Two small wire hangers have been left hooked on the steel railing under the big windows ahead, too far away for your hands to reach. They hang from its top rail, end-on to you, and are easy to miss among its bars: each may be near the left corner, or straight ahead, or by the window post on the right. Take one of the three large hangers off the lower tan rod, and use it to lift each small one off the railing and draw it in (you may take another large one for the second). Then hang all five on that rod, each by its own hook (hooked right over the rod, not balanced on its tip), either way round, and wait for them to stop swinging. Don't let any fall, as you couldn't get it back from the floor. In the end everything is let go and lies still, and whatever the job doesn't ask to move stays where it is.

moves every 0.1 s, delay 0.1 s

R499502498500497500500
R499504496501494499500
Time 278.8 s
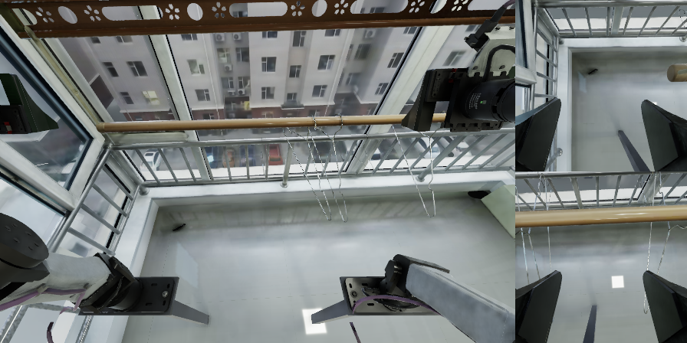C551 R588569338501555584600500499087 L379570338499554584600502500087

R504515487501490499494
R509524479501487499494
R516532471503487498490
R517536468504487498494
R518541467505488498490
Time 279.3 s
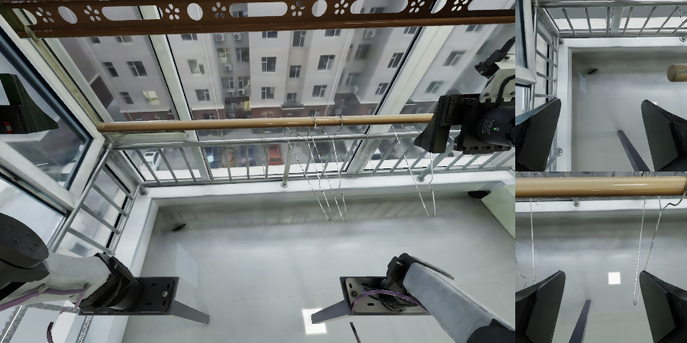C551 R599580329502556582600498500076 L379570338499554584600502500087

R517541468506489498494
R513542470507490498490
R511542472508491498493
R508540474510492498490
R507539476510494498494
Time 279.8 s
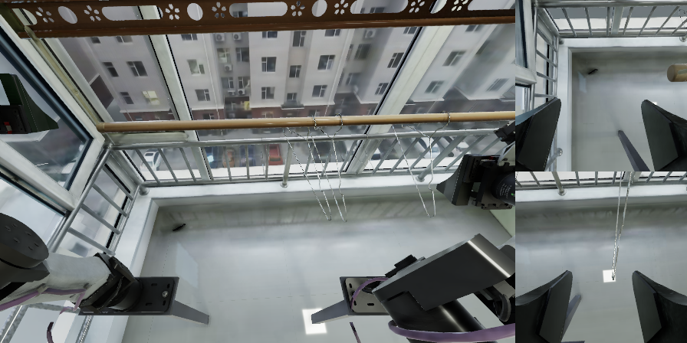C551 R612598315506555583600495496063 L379570338499554584600502500087

R504537479511495498490
R503538481511497499493
R500533484512499501490
R497528486511501503494
R493517493511502505500
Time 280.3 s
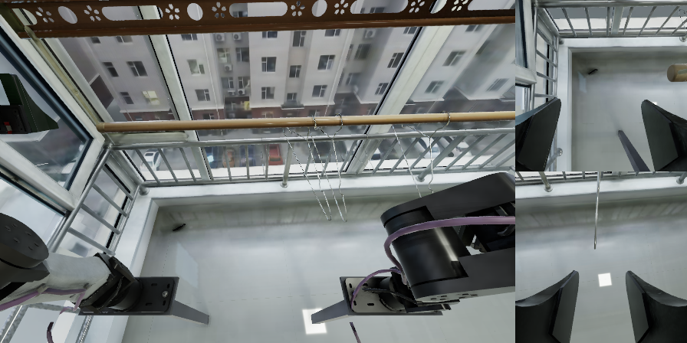C551 R619617302511552585599494491048 L379570338499554584600502500087

R490508499510502507500
R489498505509500506500
R488495507508500506500
R488494508508499506500
R488494508508500506500
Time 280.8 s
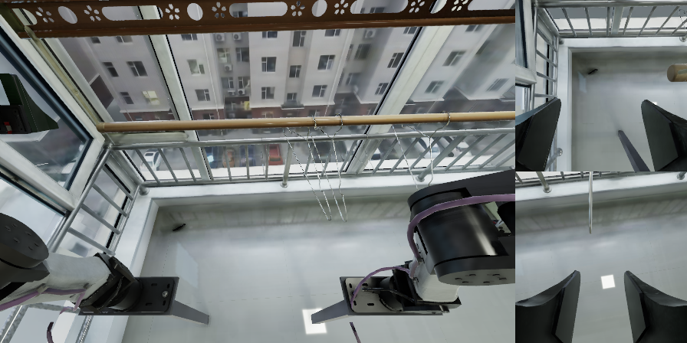C551 R620623299512550586599495488047 L379570338499554584600502500087

R488494508508500507500
R487494508508500507500
R488495507507500507500
R491496505505500506500
R494497503503500504500
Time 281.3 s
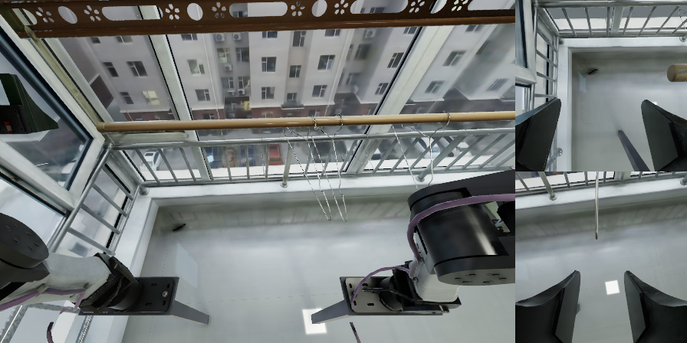C551 R617621301510546588599500489047 L379570338499554584600502500087

R497499501
hold
hold
hold
hold
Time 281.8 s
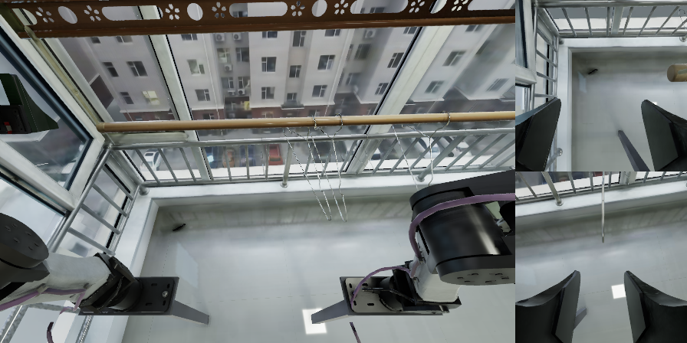C551 R616621301509544589599503489047 L379570338499554584600502500087

R505501501499502499500
R509502503500503500500
R513505508500504499500
R518506513499505497500
R518506519499504495500
R521506520499505493500
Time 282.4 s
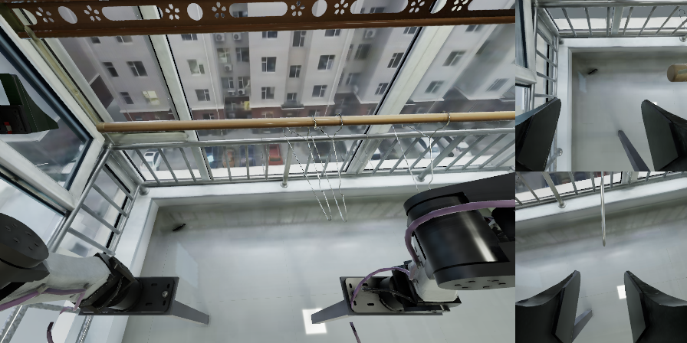C551 R616624305509544590599507487047 L379570338499554584600502500087

R523507521499505493500
R525507521498506492500
R523507521498505492500
R521506520499505491500
R517505515499504492485
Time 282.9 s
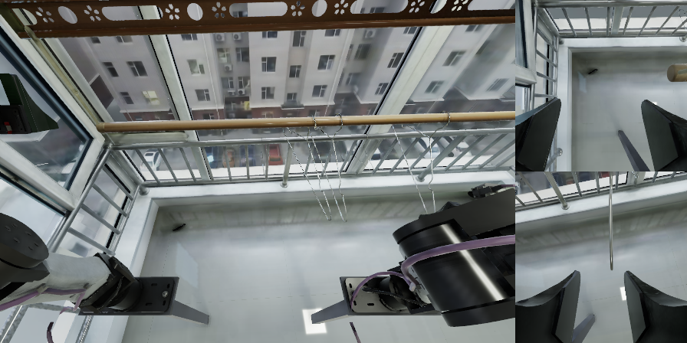C551 R615630313506544589599508489047 L379570338499554584600502500087

R514504511499503494485
R515500506499503493491
R516497504499503493500
R516496503499503492500
R515496503499503492500
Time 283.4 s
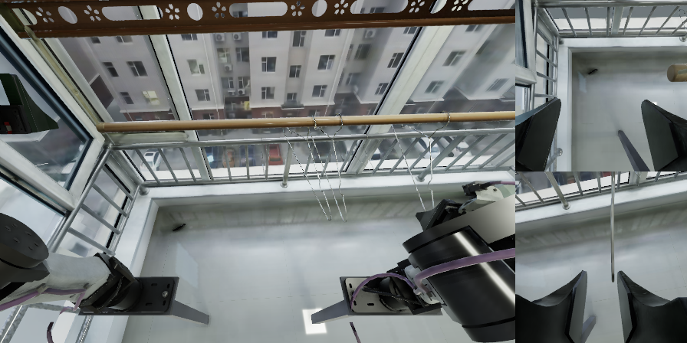C551 R615632316506545589599509489032 L379570338499554584600502500087

R515496503499503492500
R514496502499503493500
R513496502500502493500
R510496501500502494500
R508497501500501496500
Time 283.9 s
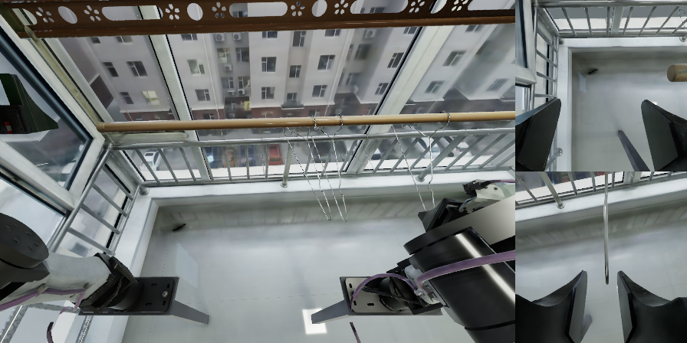C551 R618631316510546589599505487032 L379570338499554584600502500087

R504498501
R502498501
hold
R500499500501500499468
R500499500501500500468
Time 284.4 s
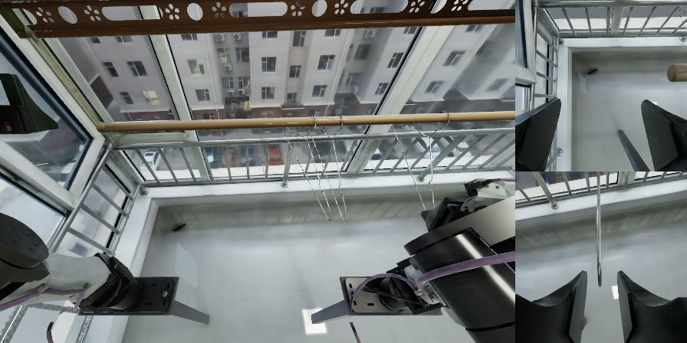C551 R619631316511545588599503486024 L379570338499554584600502500087

R500499500500500500485
hold
hold
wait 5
R497500499
R495500499500499502498
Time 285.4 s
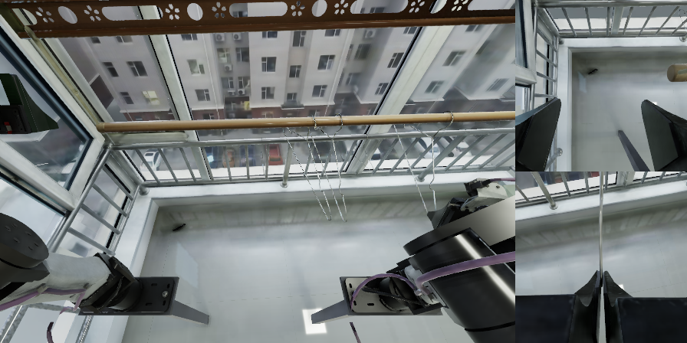C551 R619631316512545588599502486002 L379570338499554584600502500087

R494497498500499503498
R492494497499499504498
R494487496500498503498
R495482496500498502498
R498479495
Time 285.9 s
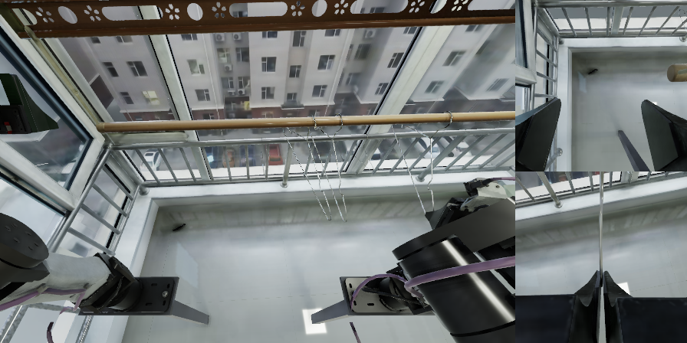C551 R617629315510547588599506486002 L379570338499554584600502500087

R497478494501497499498
R497480493502496499498
R495482493503495499498
R495485492503495498498
R494486492504495498498
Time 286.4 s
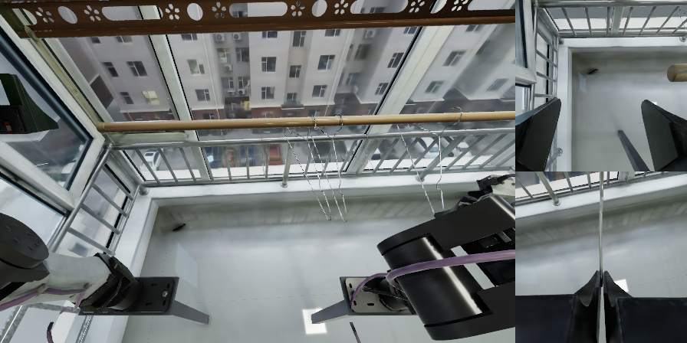C551 R617624312511548587599504485002 L379570338499554584600502500087

R494488492504495498498
R494488492504495498498
R494490492504495498498
R495491493504496499498
R495492493504496499498
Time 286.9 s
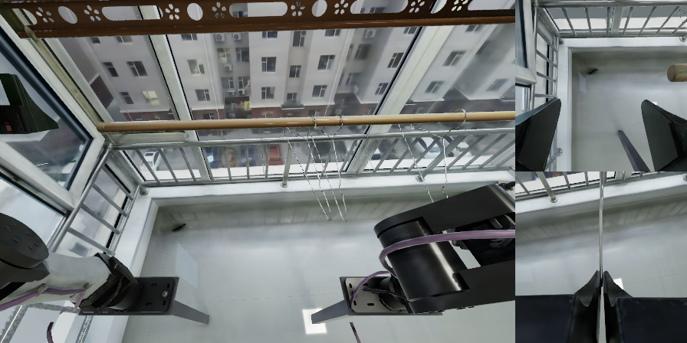C551 R617622306512548587599501486002 L379570338499554584600502500087

R495492494505496499498
R499495494505496497498
R502500495505496495498
R504511495504496494498
R505522495504497494498
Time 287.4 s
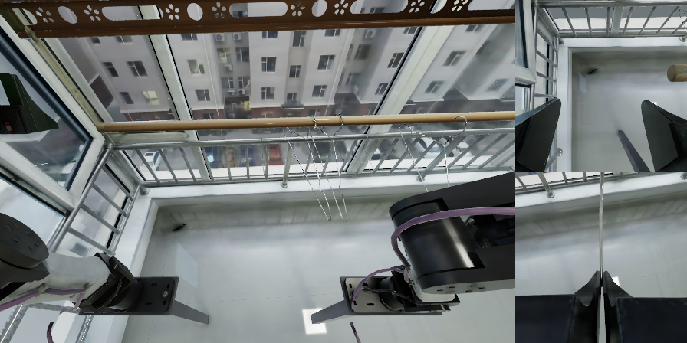C551 R618624302513549586599498487002 L379570338499554584600502500087

R499530497505498498498
R496533498505499501498
R496521500506499501498
R497511501506500501498
R498502503506500500498
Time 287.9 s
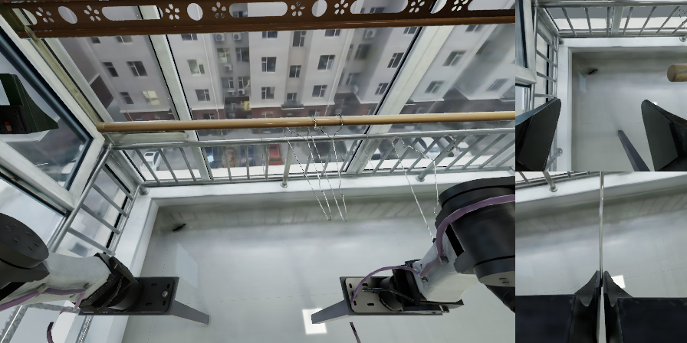C551 R617636299510550586599502487002 L379570338499554584600502500087

R497499504506500500498
R497498505506500500498
R496498505506500501498
R496497505506500501498
R496497505506500501498
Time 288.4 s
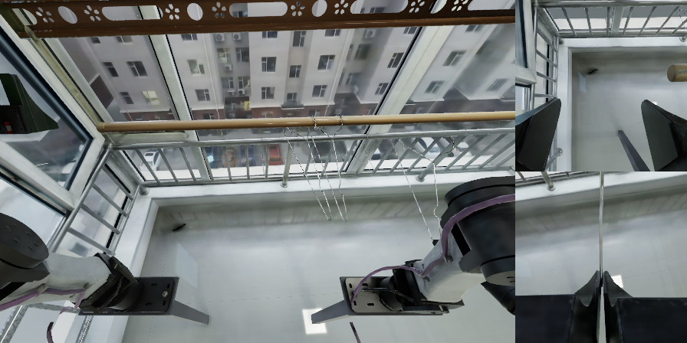C551 R617637299511549586599501487002 L379570338499554584600502500087

R497497504505500501498
R497498503504500501498
R498499502
R498499501
hold
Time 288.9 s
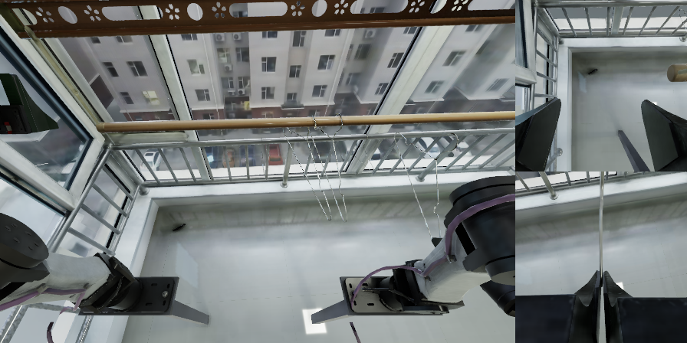C551 R617636300511545589599502487002 L379570338499554584600502500087

hold
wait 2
R506504500498500501498
R513508500496501501498
R521515505493501501498
R529519508490500500498
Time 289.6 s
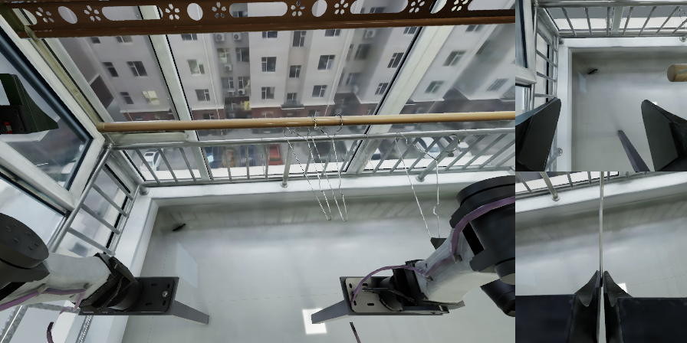C551 R617637301510545589599504487002 L379570338499554584600502500087

R533524513488500500498
R537527515487501499498
R541527520486502497498
R545526524486503495498
R547526530487505494498
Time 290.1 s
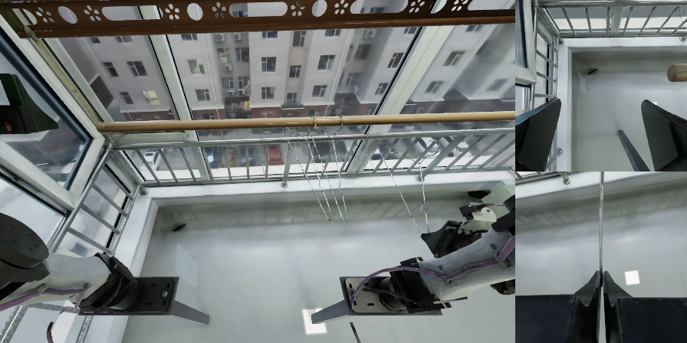C551 R620648308498555584599513493002 L379570338499554584600502500087

R548527535488507493498
R546529541488510492498
R545531546489511491498
R542533552491513490498
R540535556492515489498
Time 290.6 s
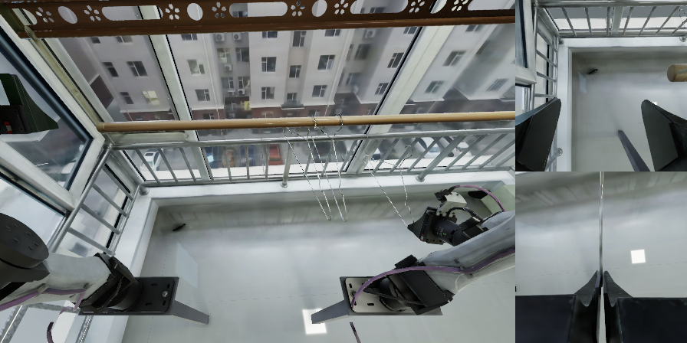C551 R624663322493568573598517493002 L379570338499554584600502500087

R535537559494517488498
R531538562495518487498
R528538562497519486498
R524538562499520486498
R520538561500521485498
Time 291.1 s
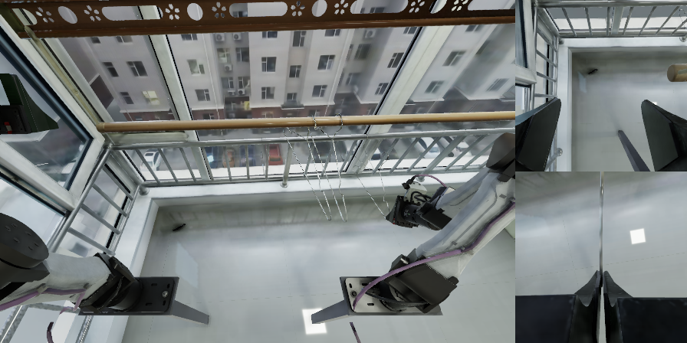C551 R622684340498578562598515484002 L379570338499554584600502500087

R516538560501522485498
R511538559502524484498
R507537558502525483498
R501534555502526482498
R496531553502527481498
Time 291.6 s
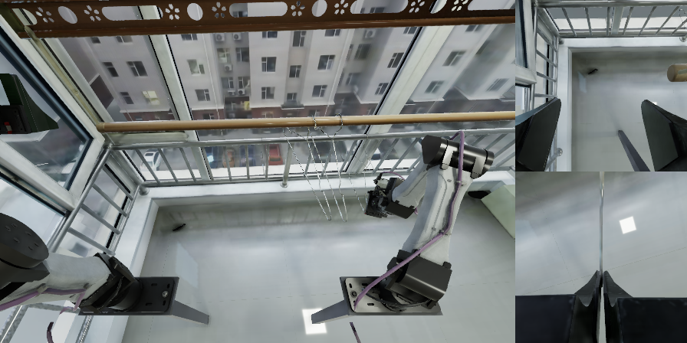C551 R614708360514584553595503470002 L379570338499554584600502500087

R491521551502527481498
R487514547500527481498
R487500546502524483498
R489490547504520485498
R502483543507517488498
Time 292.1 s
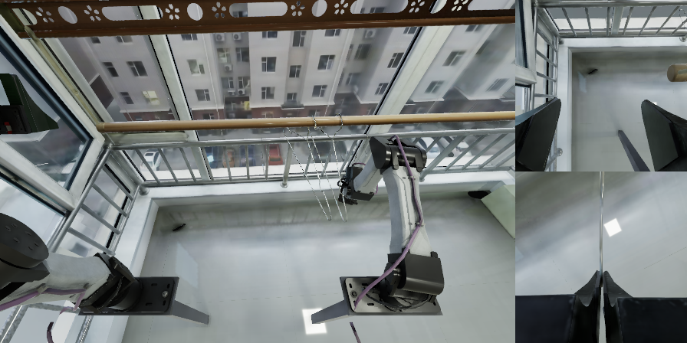C551 R600715381532581549590491457002 L379570338499554584600502500087

R514481540510514489498
R520485529510513490498
R522489521509512491498
R519492513507510492498
R518493510506510492498
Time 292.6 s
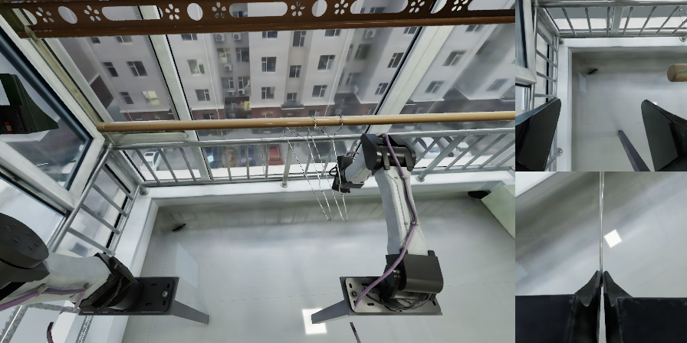C551 R599711391536577552588492452002 L379570338499554584600502500087

R518492509506509492498
R517492510506509492498
R517492510506509492498
R517492510506509492498
R516492509506508493498
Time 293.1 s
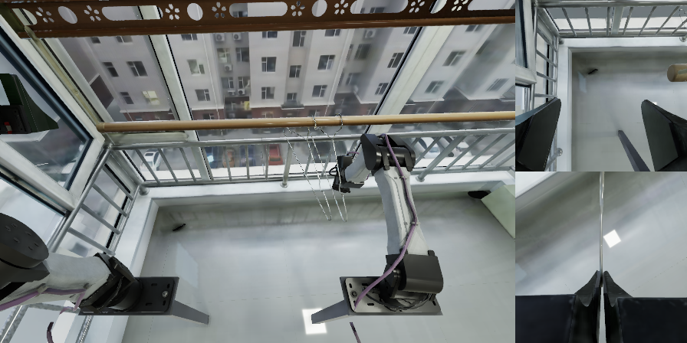C551 R600711391537577552587491451002 L379570338499554584600502500087

R513492507505507494498
R511493506504505495498
R508494506504504496498
R505495505503502498498
R502498502
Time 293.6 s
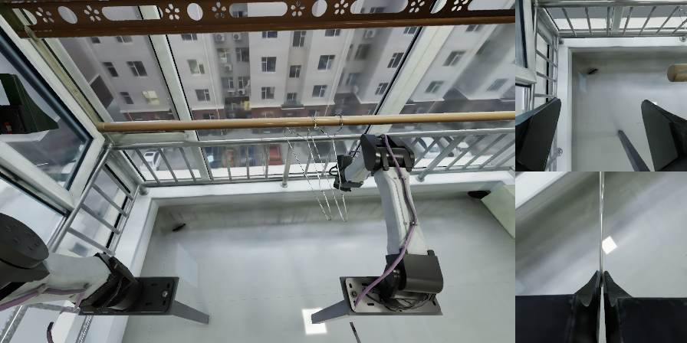C551 R603710393545573552583488445002 L379570338499554584600502500087

hold
hold
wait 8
R500502500
R501504502
R503509508501500500498
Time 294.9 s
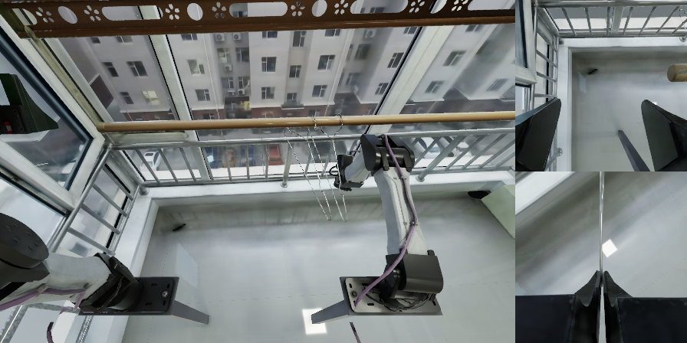C551 R604710393546572553582489444002 L379570338499554584600502500087

R505514514503500500498
R507517519504501500498
R509519521505501499498
R510519524506501499498
R510519525507501499498
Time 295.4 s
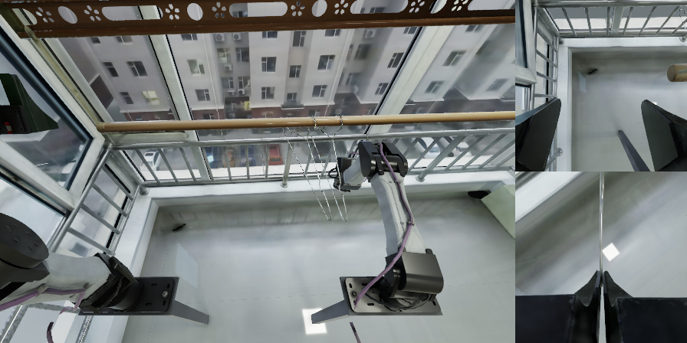C551 R607718399547569555581491442002 L379570338499554584600502500087

R511518524507501499498
R511518524508501499498
R511518523508501499498
R510518522509501499498
R507514520508501499498
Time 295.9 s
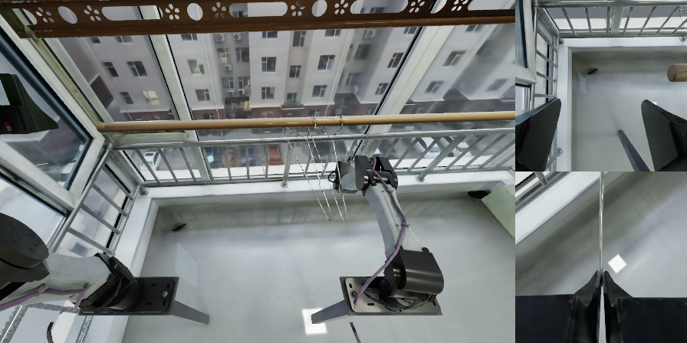C551 R611727407549564560580495440002 L379570338499554584600502500087

R505509517507500499498
R503497517506500499498
R503488517505500499498
R503480516504500499498
R502477515503500500498
